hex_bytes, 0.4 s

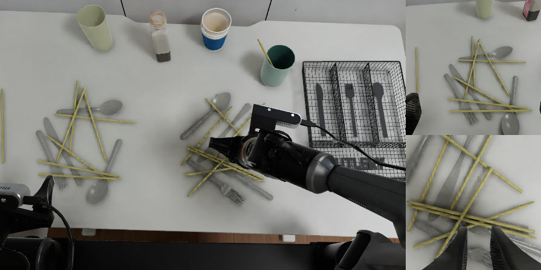R 101 725 219, -6 95 30, 97 13 -22, 19. L -297 578 119, 1 56 83, 100 4 -4, 100. Camera 845, 2 94 33, 100 -2 0

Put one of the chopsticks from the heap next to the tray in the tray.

83975691C6D06CEB08D4F800800800800800800000
